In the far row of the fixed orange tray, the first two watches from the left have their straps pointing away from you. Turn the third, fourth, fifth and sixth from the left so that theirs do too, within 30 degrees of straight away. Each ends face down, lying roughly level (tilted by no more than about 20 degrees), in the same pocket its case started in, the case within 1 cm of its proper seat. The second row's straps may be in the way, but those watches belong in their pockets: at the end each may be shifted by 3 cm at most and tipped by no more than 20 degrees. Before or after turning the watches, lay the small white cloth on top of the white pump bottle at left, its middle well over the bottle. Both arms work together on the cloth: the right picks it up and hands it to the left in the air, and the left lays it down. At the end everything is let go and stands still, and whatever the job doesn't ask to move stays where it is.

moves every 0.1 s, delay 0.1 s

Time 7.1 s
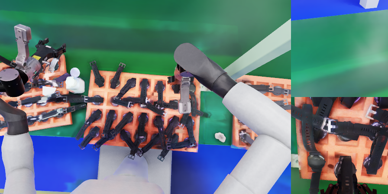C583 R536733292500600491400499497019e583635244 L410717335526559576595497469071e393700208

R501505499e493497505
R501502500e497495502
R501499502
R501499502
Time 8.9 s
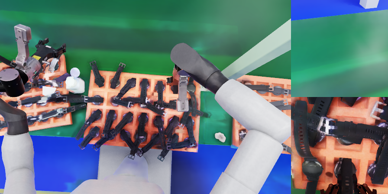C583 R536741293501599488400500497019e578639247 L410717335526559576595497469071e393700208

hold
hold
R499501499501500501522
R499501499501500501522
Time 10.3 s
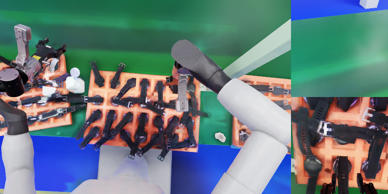C583 R533733291500599486400499498039e579635247 L410717335526559576595497469071e393700208

R478498490496499500500
R481502491496500499500e481491510
R489502494e485489507
R493502498499500499500
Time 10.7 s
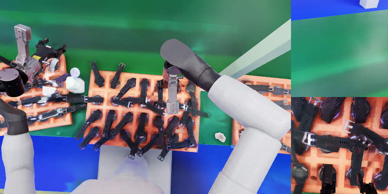C583 R525733287500598479400499498039e573632249 L410717335526559576595497469071e393700208

R493504497
R492505497498500500500
R493505496
R495505497e490497504
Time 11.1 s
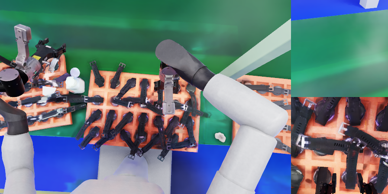C583 R522734286500597478400499498039e570632251 L410717335526559576595497469071e393700208

R495505497499500500500e490496504
R495503498499499499500
R495503499
R497502499
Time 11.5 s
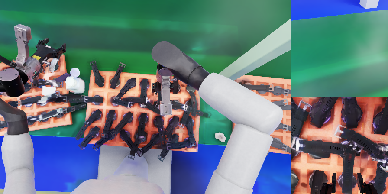C583 R520736284500597476400500498039e567631252 L410717335526559576595497469071e393700208

hold
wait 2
R499506501499501500500
R499511501
R499512500
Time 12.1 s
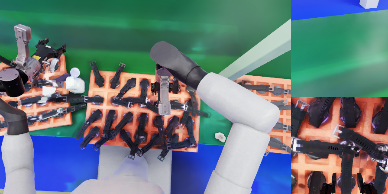C583 R519737284500597476400500498039e566632253 L410717335526559576595497469071e393700208

R499508500
R499506500
R500507500
R500507499
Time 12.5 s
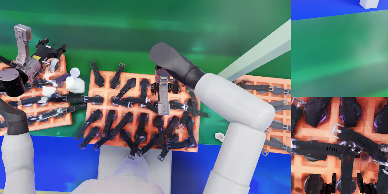C583 R519741285500597475400500498039e565635253 L410717335526559576595497469071e393700208

R499505499
R499505500
R500505500
R500503500500500500460
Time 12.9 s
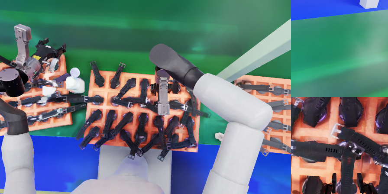C583 R519743284500597475400500498039e564636253 L410717335526559576595497469071e393700208

R500501500500500500460
R500500500500500500474
R499500500500500500482
R499500500500500500482
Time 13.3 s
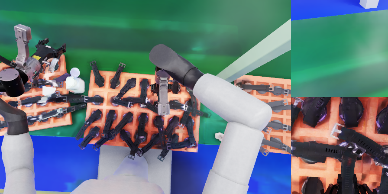C583 R519744284501597475400500498019e564636254 L410717335526559576595497469071e393700208

R499500500500500501482
hold
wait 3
R500497499507500500490
R500493499514500500490
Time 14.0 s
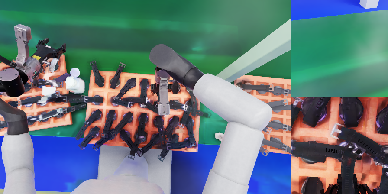C583 R519744284500597477400500498019e565636253 L410717335526559576595497469071e393700208

R500491499516500501490
R500490499515500501490
R500493511511500500490
R500495524507499500490
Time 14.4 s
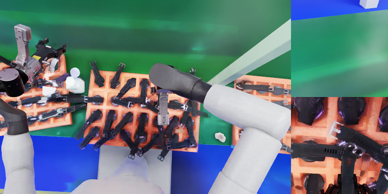C583 R519741285500600499400500499019e573632250 L410717335526559576595497469071e393700208

R501496534503500500490
R501497535
R498487523500504500490e492503504
R494477510499508500490e497496501
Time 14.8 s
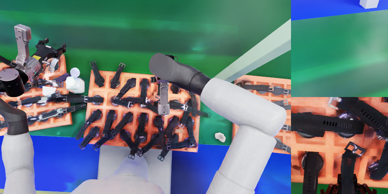C583 R519739297499600502400499499019e570632251 L410717335526559576595497469071e393700208

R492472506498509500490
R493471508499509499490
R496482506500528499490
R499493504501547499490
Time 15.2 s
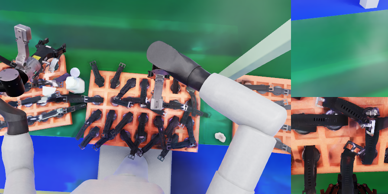C583 R515730299499600500402499519011e569629251 L410717335526559576595497469071e393700208

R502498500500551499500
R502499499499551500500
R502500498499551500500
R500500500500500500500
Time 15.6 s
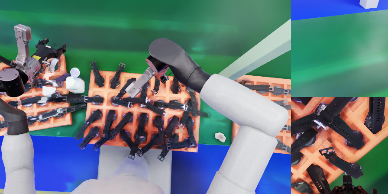C583 R515728300500600500443500582000e570630251 L410717335526559576595497469071e393700208

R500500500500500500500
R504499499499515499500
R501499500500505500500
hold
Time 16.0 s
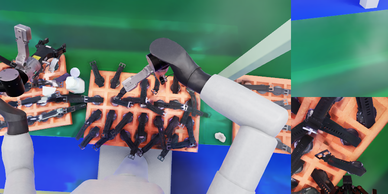C583 R516728300500600500452500588000e570631251 L410717335526559576595497469071e393700208

hold
R501500500498493501514
R501501500496486501514
R502501500496484501525
R501501500496484501517
